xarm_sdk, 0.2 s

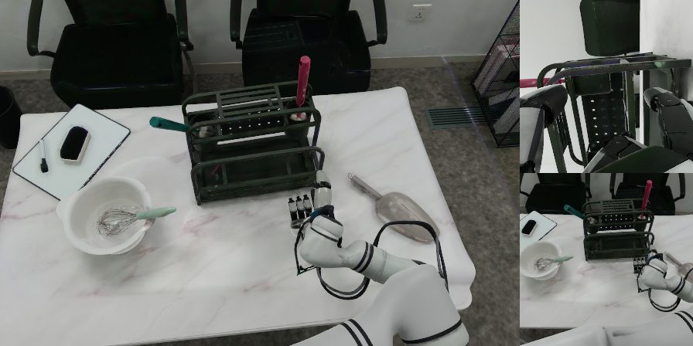R 268 -325 112, 51 -86 3, 9 1 -100, 81, tips 38 41 159, 37 146 171, 8 89 98, -11 88 90, -30 88 85. Camera 135 215 1081, 25 -45 -86, -88 -48 0
arm.set_servo_cartesian([268.0, -324.7, 111.9, -88.2, 4.7, -149.4])
arm.set_gripper_position(698)
arm.move_thumb(38.3, 41.3, 158.9)
arm.move_index(36.9, 146.3, 170.7)
arm.move_middle(8.3, 88.8, 97.9)
arm.move_ring(-10.9, 87.7, 89.6)
arm.move_little(-30.0, 87.7, 84.7)

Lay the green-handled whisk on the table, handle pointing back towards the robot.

arm.set_servo_cartesian([304.3, -273.6, 117.1, -82.3, -0.9, -136.2])
arm.set_gripper_position(611)
arm.move_thumb(37.8, 43.3, 159.1)
arm.move_index(36.3, 143.9, 170.8)
